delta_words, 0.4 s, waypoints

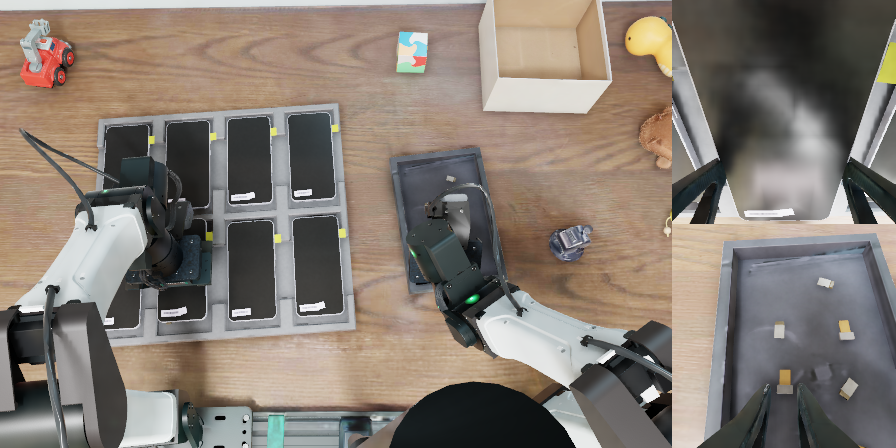R 145 848 275, -1 72 70, 100 -1 2, 19. L -254 845 208, 1 100 -6, 100 -1 7, 76. Camera 885, -2 94 33, 100 2 0

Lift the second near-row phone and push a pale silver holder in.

R down 1 tipaway 0 open 1 L left 1 down 6 near 4 tipnear 2 close 16
